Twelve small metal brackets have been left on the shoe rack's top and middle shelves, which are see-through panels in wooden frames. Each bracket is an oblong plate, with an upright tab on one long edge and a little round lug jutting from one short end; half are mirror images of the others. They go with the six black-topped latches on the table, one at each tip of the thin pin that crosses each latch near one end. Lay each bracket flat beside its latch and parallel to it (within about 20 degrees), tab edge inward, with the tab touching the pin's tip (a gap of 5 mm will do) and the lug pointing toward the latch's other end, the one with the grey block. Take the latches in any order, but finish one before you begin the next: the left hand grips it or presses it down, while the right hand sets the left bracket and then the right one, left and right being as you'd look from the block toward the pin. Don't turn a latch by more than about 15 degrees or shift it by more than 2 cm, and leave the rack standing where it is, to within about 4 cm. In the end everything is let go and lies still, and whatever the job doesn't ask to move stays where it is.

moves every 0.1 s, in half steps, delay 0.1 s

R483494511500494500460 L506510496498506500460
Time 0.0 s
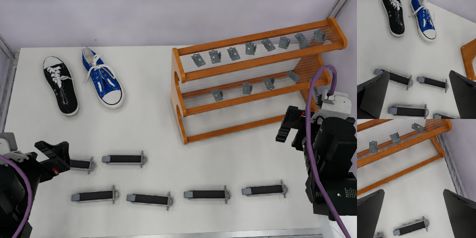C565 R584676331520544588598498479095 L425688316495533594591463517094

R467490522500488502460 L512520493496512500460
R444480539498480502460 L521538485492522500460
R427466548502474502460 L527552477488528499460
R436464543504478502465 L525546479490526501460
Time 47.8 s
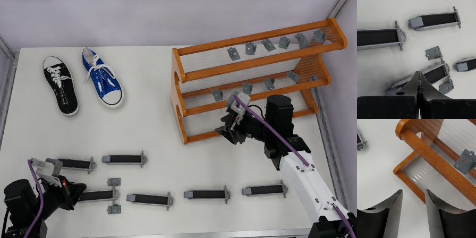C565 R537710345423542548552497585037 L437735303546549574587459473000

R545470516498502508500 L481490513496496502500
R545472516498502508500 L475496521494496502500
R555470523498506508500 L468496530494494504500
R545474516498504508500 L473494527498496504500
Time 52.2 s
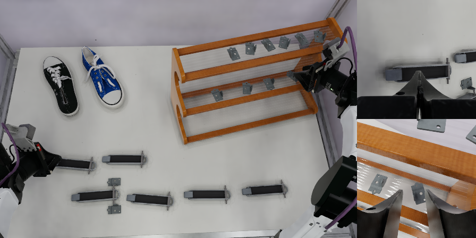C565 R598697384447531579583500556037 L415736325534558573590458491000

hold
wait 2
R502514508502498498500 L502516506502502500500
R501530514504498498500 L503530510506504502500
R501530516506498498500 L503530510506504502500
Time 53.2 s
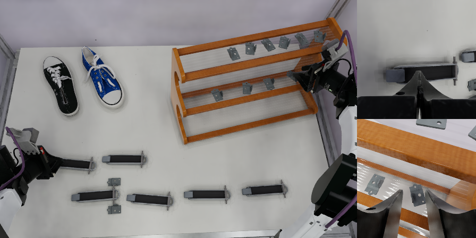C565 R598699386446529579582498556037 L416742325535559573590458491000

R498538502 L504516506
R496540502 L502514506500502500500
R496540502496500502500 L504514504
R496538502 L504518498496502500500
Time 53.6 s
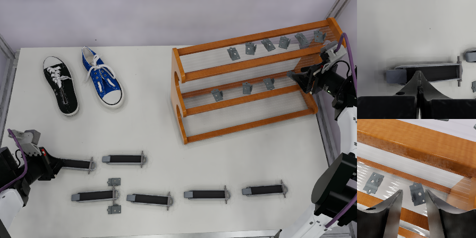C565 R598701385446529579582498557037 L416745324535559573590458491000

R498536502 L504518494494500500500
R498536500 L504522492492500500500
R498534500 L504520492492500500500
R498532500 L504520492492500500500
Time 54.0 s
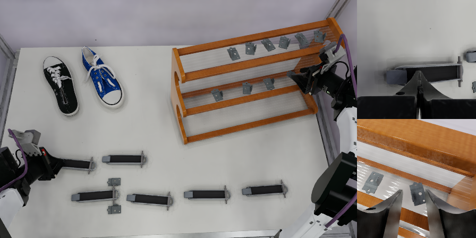C565 R597702386446529579582498557037 L416745324535559573590457491000

R498530500 L502520492492500500500
R498530500 L502520492492500500500
R498526500 L502520492492500500500
R498518502 L504520492492500500500
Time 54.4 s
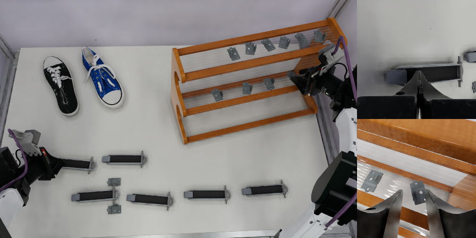C565 R597704385446530579582499557037 L416745325535558573590457491000

R498504502 L503520490492500500500
R500496502 L503518488492500500500
R500496500 L503518488490498499500
L503518488490498499500
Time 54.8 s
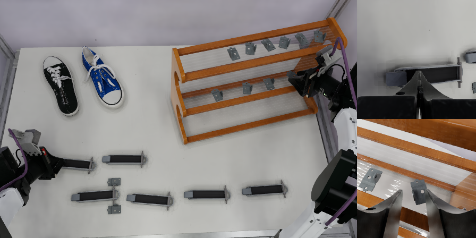C565 R597706386446530579582500557037 L416745325536557574590457490000

L503518488490498499500
L503518488490498499500
L503518488490498499500
L503518488490498499500
L503518488490498499500
L503518488490498499500
R502496500498500500463 L503518488490498499500
R502496500498500500463 L503518488490498499500
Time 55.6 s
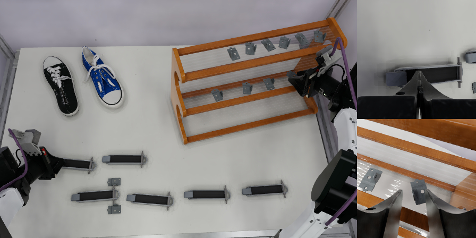C565 R597706386446530579582500557031 L416745325536557574590457490000

R502496500498500500475 L503518488490498499500
R502496500 L503518488490498499500
R502494502 L503518488490498499500
R502494502 L503518488490498499500
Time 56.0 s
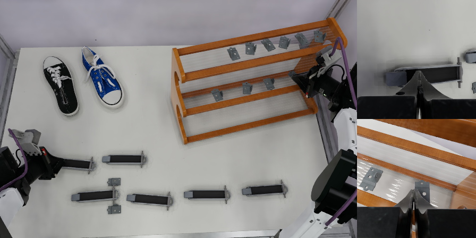C565 R597706385446530578582501557003 L416745325536557574590457490000

R502484502 L503518488490498499500
R502476502 L503518486490498499500
R502462502 L503518488490498499500
R502454500 L503518488490498499500
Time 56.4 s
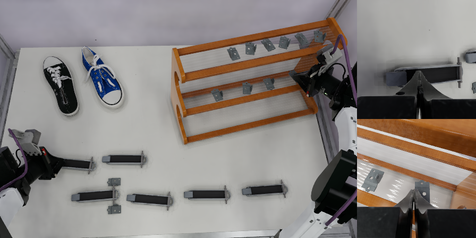C565 R597705385445531578582502557003 L416745325536557574590457490000

R504442496 L503518486490498499500
R508434492502502498498 L503518486490498499500
R507438488 L503518488490498499500
R507444486 L503518488490498499500
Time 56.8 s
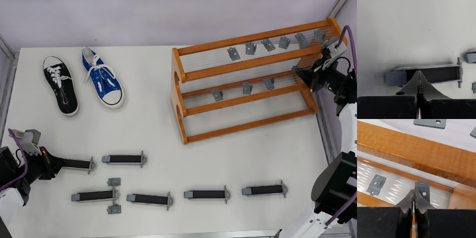C565 R597698386445531578582502557003 L416745325536557574590457490000

R507458486 L503518488490498499500
R507466488504502496498 L503518488490498499500
R507472490506502496498 L503518488490498499500
R506472492508502494498 L503518486490498499500
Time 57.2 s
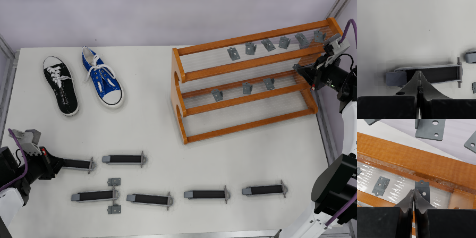C565 R597696385445532577582504557003 L416745325536557574590457490000

R508472494508502494498 L503518488490498499500
R506472494508502494498 L503518488490498499500
R506476496508502494498 L503518488490498499500
R506486498506500496498 L503518488490498499500
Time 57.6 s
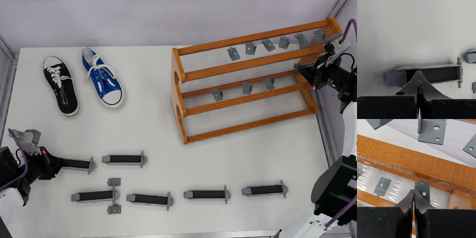C565 R596693385445531578582502557003 L416745325536557574590457490000

R506498500 L503518488490498499500
R506508502 L503518486490498499500
R504510502 L503518488490498499500
R502510502 L503518488490498499500
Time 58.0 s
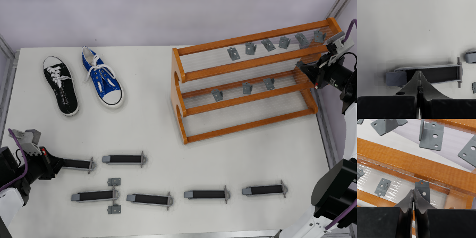C565 R597691384446530579582499557003 L416745325536557574590457490000

R500512502 L503518488490498499500
R500512502 L503518488490498499500
R500512500 L503518488490498499500
R500512500 L503518488490498499500
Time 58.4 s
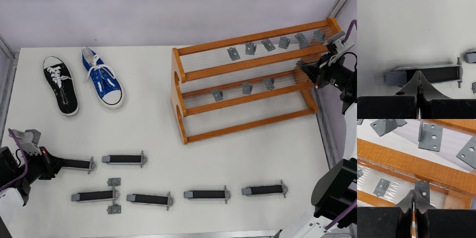C565 R597691384446530579582498557003 L416745325536557574590457490000

R500512500 L503518488490498499500
R500510502 L503518488490498499500
R500508502 L503518488490498499500
R500506502 L503518488490498499500
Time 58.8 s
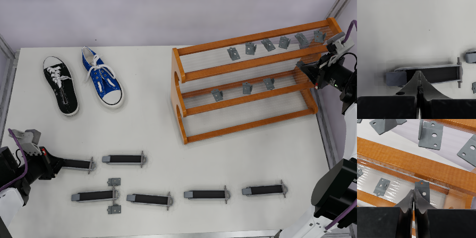C565 R597691384446530579582499557003 L416745325536557574590457490000

R498506502 L503518488490498499500
R498506502 L503518486490498499500
R498502500 L503518488490498499500
L503518488490498499500
L503518488490498499500
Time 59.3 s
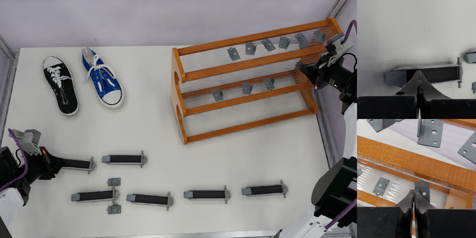C565 R597692384446531579582500557003 L416745325536557574590457490000

L503518488490498499500
R495500482500496500498 L503518488490498499500
R494500462500494500498 L503518488490498499500
R477504437500486500498 L503518488490498499500
R464494418504480498498 L503518488490498499500
R460472426508480496498 L503518486490498499500
R446466427512476497498 L503518488490498499500
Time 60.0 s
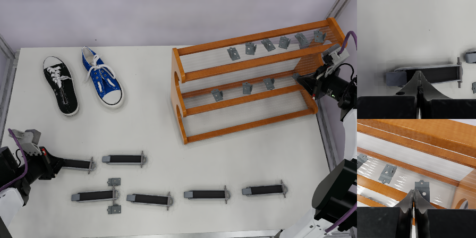C565 R596699377443533575580503560003 L416745325536557574590457490000

R438474428510474499498 L503518488490498499500
R428494418506472500498 L503518488490498499500
R441494435504478500498 L503518488490498499500
R439496435504476500498 L503518488490498499500
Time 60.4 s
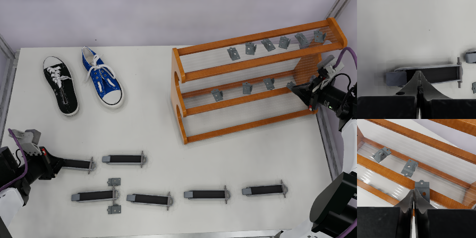C565 R590698368436532570574500567003 L416745325536557574590457490000

R431496434506474500498 L503518488490498499500
R420506422504470500498 L503518488490498499500
R431500436504476502498 L503518488490498499500
R431504444506474502498 L503518488490498499500
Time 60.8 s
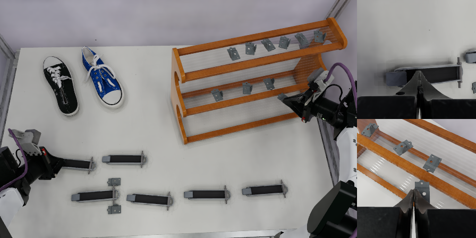C565 R583701360430532564568500574003 L416745325536557574590457490000

R429514448506472502498 L503518488490498499500
R417528443504468502498 L503518488490498499500
R431518452504474502498 L503518486490498499500
R432516454504474502498 L503518486490498499500
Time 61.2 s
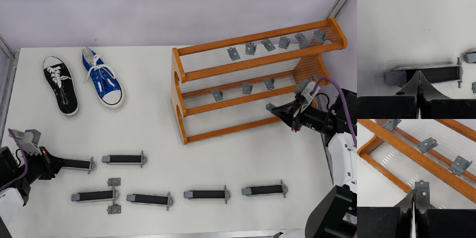C565 R574707353424532556559499581003 L416745325536557574590457490000

R432518456506474502498 L503518488490498499500
R421530452504468504498 L503518488490498499500
R432520458504474504498 L503518488490498499500
R434522460504474504498 L503518488490498499500
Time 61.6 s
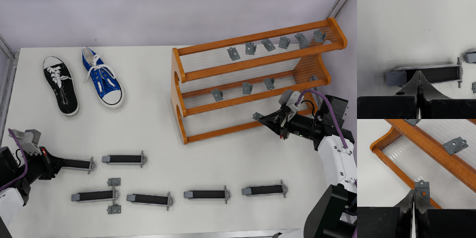C565 R566713349418532548550499587003 L416745325536557574590457490000

R434530458502474506498 L503518486490498499500
R425540452500470506498 L503518488490498499500
R438528463500476506498 L503518488490498499500
R440532465500476506498 L503518488490498499500
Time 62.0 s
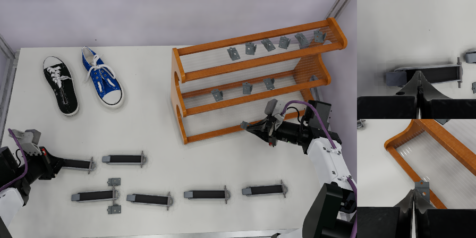C565 R557719343413532538540499592003 L416745325536557574590457490000

R440538463498476506498 L503518488490498499500
R428548456498470506498 L503518488490498499500
R440536463496476506498 L503518488490498499500
R442534461498476508498 L503518488490498499500
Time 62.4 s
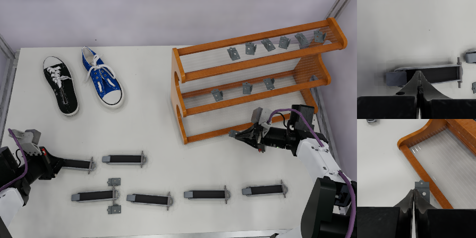C565 R549726339410533528530500595003 L416745325536557574590457490000

R442534459498476508498 L503518486490498499500
R438540457496474508498 L503518486490498499500
R440546457494474508498 L503518488490498499500
R452542463496478506498 L503518488490498499500
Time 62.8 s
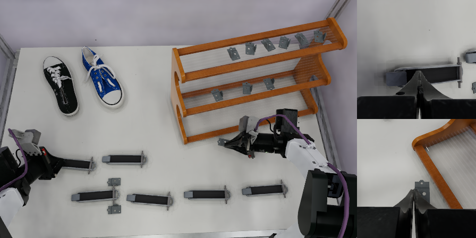C565 R542733334407533518520502598003 L416745325536557574590457490000

R462534468498484506498 L503518486490498499500
R473528475500488506498 L503518486490498499500
R479522481500492508498 L503518486490498499500
R487520489500494508498 L503518488490498499500
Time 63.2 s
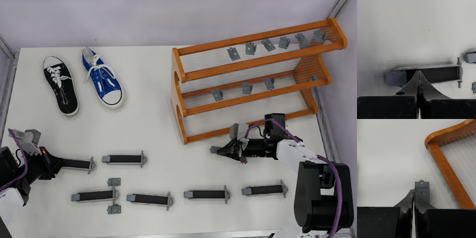C565 R538740331407534512513503599003 L416745325536557574590457490000

R487514489500494508498 L503518488490498499500
R487512489498494508498 L503518488490498499500
R487508487498494508498 L503518488490498499500
R487510485498496508498 L503518486490498499500
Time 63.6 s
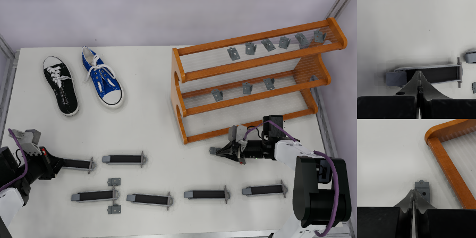C565 R538743331407534511513502599003 L416745325536557574590457490000

R487510483496496508498 L503518486490498499500
R487506483496496508498 L503518486490498499500
R487498487496496508498 L503518488490498499500
R489496485494496506498 L503518486490498499500
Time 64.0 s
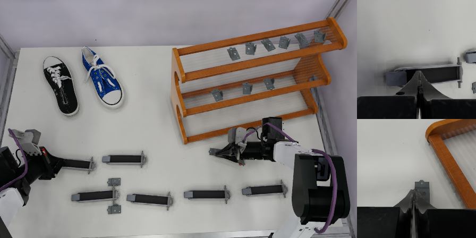C565 R538745331406533512512500599003 L416745325536557574590457490000

R489496483492496506498 L503518486490498499500
R489496483492496506498 L503518488490498499500
R489496483492496506498 L503518488490498499500
R489496485494496506498 L503518488490498499500
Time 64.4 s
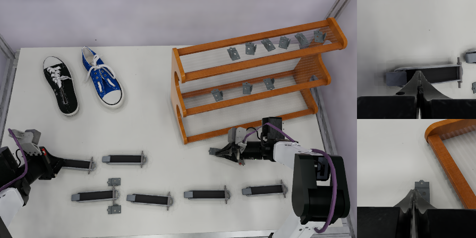C565 R538745332406533512512500599003 L416745325536557574590457490000

R491496487494496506498 L503518488490498499500
R495498490496498504498 L503518486490498499500
R498498494 L503518486490498499500
L503518486490498499500
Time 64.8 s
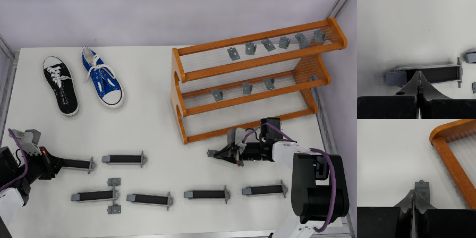C565 R536745330405531509511503599003 L416745325536557574590457490000

L503518488490498499500
L503518488490498499500
L503518488490498499500
R500500500500500500515 L503518486490498499500
R500500500500500500515 L503518488490498499500
R500500502500500500513 L503518488490498499500
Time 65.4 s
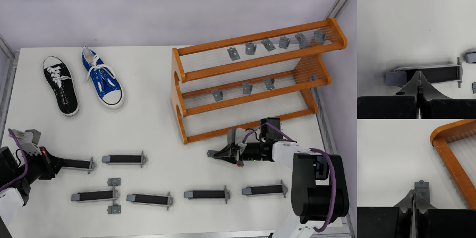C565 R536745330405530509511503599009 L416745325536557574590457490000

L503518488490498499500
L503518488490498499500
L503518488490498499500
L503518486490498499500
R512492501 L503518486490498499500
R522484501500502498500 L503518486490498499500
R528470502 L503518488490498499500
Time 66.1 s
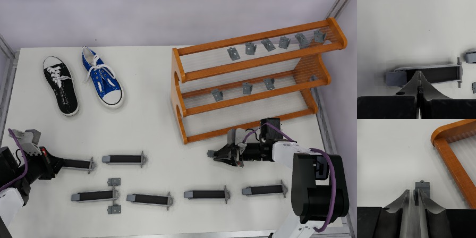C565 R536745329405531508510504599016 L416745325536557574590457490000

R532456506 L503518488490498499500
R534446508502504494515 L503518488490498499500
R530440504503502488515 L503518488490498499500
R518456505503502476511 L503518488490498499500
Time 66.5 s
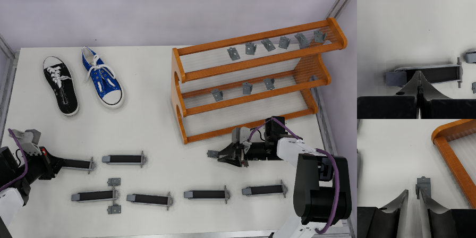C565 R539741329405531508510505599025 L416745325536557574590457490000

R512476505502502464500 L503518488490498499500
R506496504503504454500 L503518486490498499500
R500502506501504452500 L503518488490498499500
R503502510502506460500 L503518488490498499500
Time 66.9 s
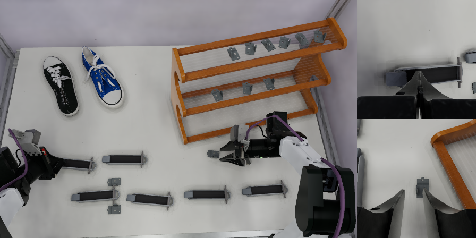C565 R539737328409541507509502600031 L416745325536557574590457490000

R511504517504508466500 L503518486490498499500
R515504521506510470500 L503518488490498499500
R513502519505510476500 L503518488490498499500
R511496521507508482500 L503518488490498499500
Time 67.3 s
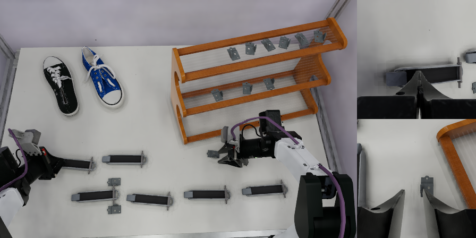C565 R538738326415552506509503600031 L416745325536557574590457490000

R513494521507508486500 L503518486490498499500
R515494521507506488500 L503518486490498499500
R513494519507506490500 L503518488490498499500
R513494519507506490500 L503518488490498499500
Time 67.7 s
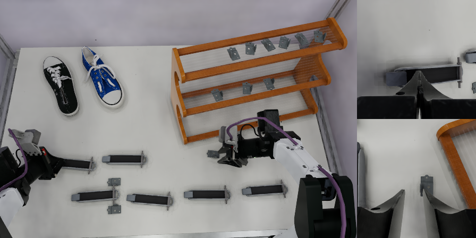C565 R538738327416554507510503599031 L416745325536557574590457490000

R511492519506506492500 L503518488490498499500
R507490516506504494500 L503518486490498499500
R505492514506502496500 L503518486490498499500
R502498508 L503518488490498499500
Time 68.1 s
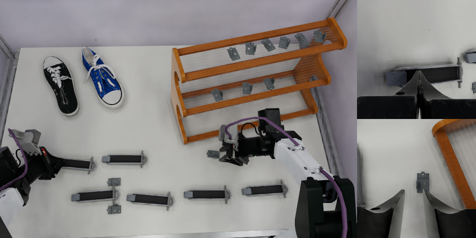C565 R539737328419557510512500599031 L416745325536557574590457490000

L503518488490498499500
L503518488490498499500
L503518486490498499500
L503518486490498499500
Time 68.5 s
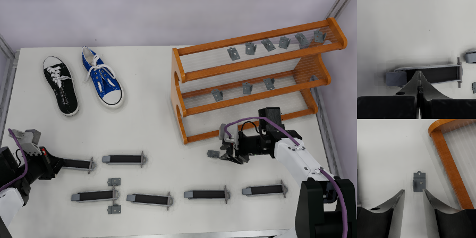C565 R540737329419558511512498599031 L416745325536557574590457490000

L503518486490498499500
L503518486490498499500
R500502496 L503518486490498499500
L503518488490498499500
L503518488490498499500
L503518486490498499500
R492514502 L503518488490498499500
R488526505502500502500 L503518488490498499500
R484534507 L503518488490498499500
R484538503 L503518488490498499500
R488538499 L503518486490498499500
R494534498 L503518486490498499500
